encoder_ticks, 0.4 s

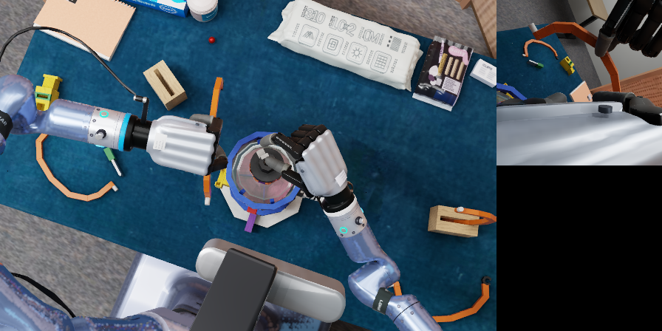R joints 39 -89 44 -92 -111 53 25, 402 12 390, -13 92 -37, 47 39 79, 29, tips -23 82 133, -28 128 133, -29 84 76, -47 87 73, -63 88 64. L joints -59 -36 -18 -84 136 73 -25, 375 109 403, 19 -21 -96, -11 -97 20, 12, tips 31 93 129, 37 124 129, 36 85 76, 53 87 71, 71 91 66. Camera 214 -22 1363, 16 6 -99, 35 -94 0
2491,1039,2552,997,784,2646,2334,29,-23,82,133,-28,128,133,-29,84,76,-47,87,73,-63,88,64,1380,1637,1843,1089,3592,2884,1768,12,31,93,129,37,124,129,36,85,76,53,87,71,71,91,66

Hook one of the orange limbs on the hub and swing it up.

2651,969,2548,1186,747,2709,2445,26,-23,81,133,-28,128,133,-29,84,76,-47,87,73,-63,88,64,1381,1637,1844,1089,3595,2882,1767,0,31,93,129,37,124,129,36,85,76,53,87,71,71,91,66
